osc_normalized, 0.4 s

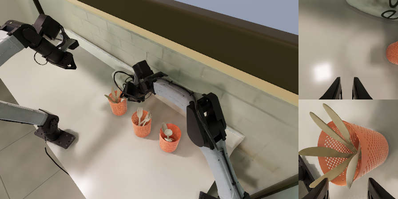R 269 145 132, -4 71 -70, 41 -63 -66, 43. L 239 389 267, 49 -2 -87, -5 -100 0, 15. Camera -171 -170 713, 61 26 -75, 39 -92 0

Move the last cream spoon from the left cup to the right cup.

[0.015, -0.008, 0.004, 0.009, 0.016, 0.008, 0.10, 0.000, 0.000, 0.000, 0.000, 0.000, 0.000, 0.68]
